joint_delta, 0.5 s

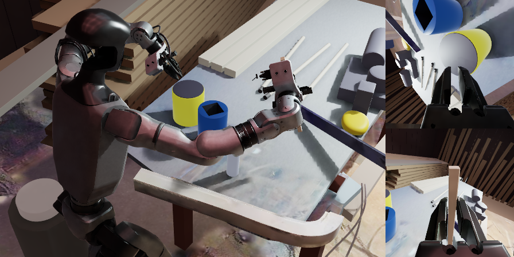R joints -62 -71 9 46 51 -2 68, 399 -271 303, 76 65 -2, 62 -72 31, 11. L joints -93 72 -67 -3 -6 -14 -59, 330 75 160, 34 -49 -80, -45 66 -60, 10. Camera -428 -830 957, 51 56 -65, 74 -67 0

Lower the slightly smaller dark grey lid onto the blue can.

R500500500500500500500489 L572635520377499486625501
